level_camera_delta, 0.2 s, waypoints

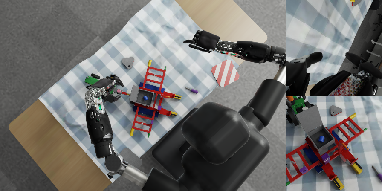R 215 962 350, -69 68 24, -69 -72 8, 42, tips 16 18 146, -1 83 140, -2 40 81, -17 39 79, -33 39 78. L -102 925 118, 70 69 -17, 24 -1 97, 42, tips 6 20 147, 21 85 138, 14 40 79, 28 40 75, 44 41 72. Camera 1104, 0 99 10, 100 0 0

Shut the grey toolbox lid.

R500500500500500500507t500501500i500500500m500500500 L502498502499501501499t500500500i500500500
